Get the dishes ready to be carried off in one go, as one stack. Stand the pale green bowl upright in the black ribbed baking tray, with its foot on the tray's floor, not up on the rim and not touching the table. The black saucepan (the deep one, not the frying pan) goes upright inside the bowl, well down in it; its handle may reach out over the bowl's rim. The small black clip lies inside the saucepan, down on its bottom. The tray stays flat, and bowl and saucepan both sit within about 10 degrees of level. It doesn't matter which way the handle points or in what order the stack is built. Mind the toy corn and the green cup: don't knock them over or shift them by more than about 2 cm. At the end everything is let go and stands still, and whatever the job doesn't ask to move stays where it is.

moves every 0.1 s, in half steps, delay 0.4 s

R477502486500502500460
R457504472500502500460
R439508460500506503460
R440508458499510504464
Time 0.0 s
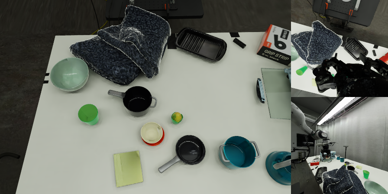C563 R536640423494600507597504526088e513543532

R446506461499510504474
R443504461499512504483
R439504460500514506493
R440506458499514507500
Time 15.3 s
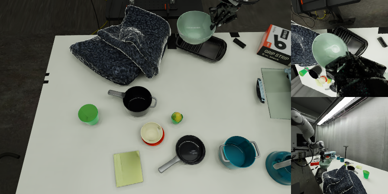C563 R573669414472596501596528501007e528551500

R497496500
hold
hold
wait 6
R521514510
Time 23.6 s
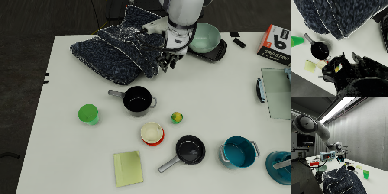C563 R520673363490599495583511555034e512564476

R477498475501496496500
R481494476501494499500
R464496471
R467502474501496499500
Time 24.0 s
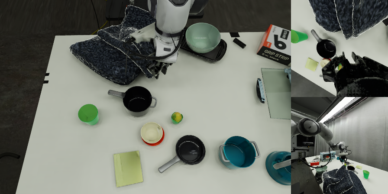C563 R512673356493600495579509561034e508568472

R486498483
R491496489
R487498490
R486500489
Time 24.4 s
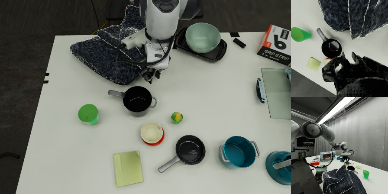C563 R506673351493600495577508563034e506572469

R490500490500498497500
R491496492
R491496492
R490498490
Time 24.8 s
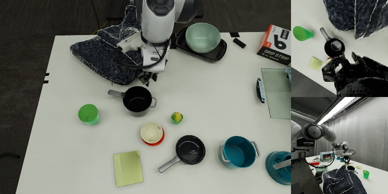C563 R503673348493600495576508564034e505574467

R497500494
hold
hold
hold
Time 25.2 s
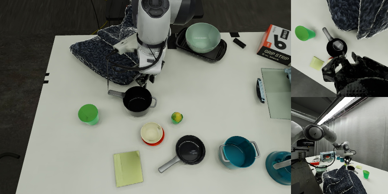C563 R500673346494600495576508565034e504576466

hold
hold
hold
hold
hold
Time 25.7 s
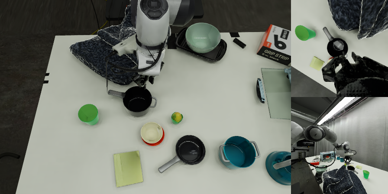C563 R500673345494600495576508565034e504577465

R501524504
R504548507
R504564504
R500554500
R496538499
R497530500
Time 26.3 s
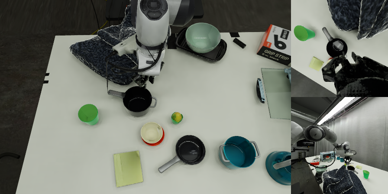C563 R501675346495600496576507565034e504577465

R499522499
R497518497
R497514497
R497518497
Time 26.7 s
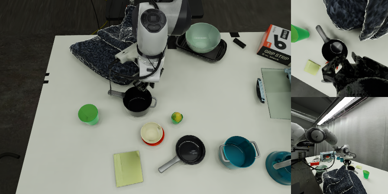C563 R501686347495600496576506565034e503580463

R497518497
R497516497
R497514497
R499514496
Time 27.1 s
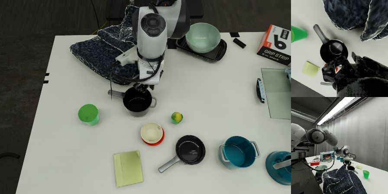C563 R501689347495600496576506565034e503581462

R499508496
R499504496
hold
hold
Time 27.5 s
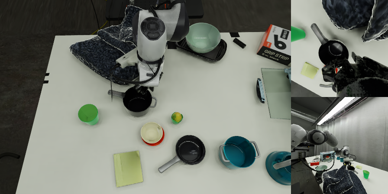C563 R501692347495600496576506565034e503582461

hold
R499502499501500501466
R499500499501500501466
R499500499500500500469
R497500500500500500479
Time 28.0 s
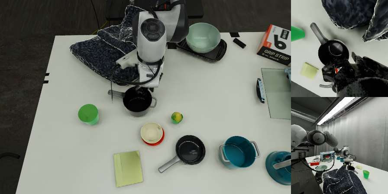C563 R501693347495600495576507565034e503583461

R499500501500500500489
R500500503500500500494
R501502501500500500495
R501502501500500500495
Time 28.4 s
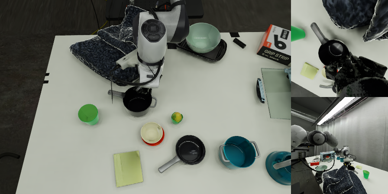C563 R501693346495600496576507565009e503583461

hold
hold
hold
hold
